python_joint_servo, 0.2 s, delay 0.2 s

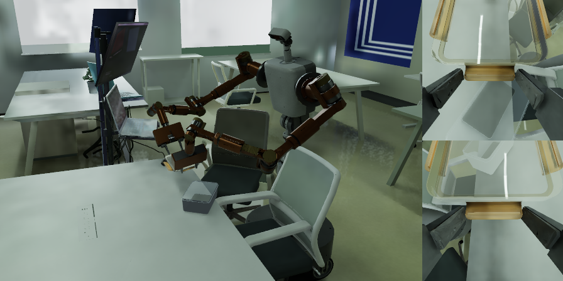R joints 166 -82 -103 -44 65 97 -59, 579 -67 150, -17 61 -78, 98 1 -21, 64. L joints 20 75 -57 -63 -79 86 44, 579 170 159, -15 -60 -79, -98 -1 19, 64. Camera 1032 1743 896, -32 -88 -34, -94 34 0
right.servo_j([2.890, -1.429, -1.806, -0.765, 1.136, 1.690, -1.021])
right.gripper.move(0.064)
left.servo_j([0.354, 1.316, -0.999, -1.098, -1.383, 1.505, 0.766])
left.gripper.move(0.064)

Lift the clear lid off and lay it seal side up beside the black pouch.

right.servo_j([2.886, -1.409, -1.832, -0.795, 1.086, 1.692, -1.101])
right.gripper.move(0.058)
left.servo_j([0.369, 1.334, -0.926, -1.199, -1.261, 1.452, 0.648])
left.gripper.move(0.058)
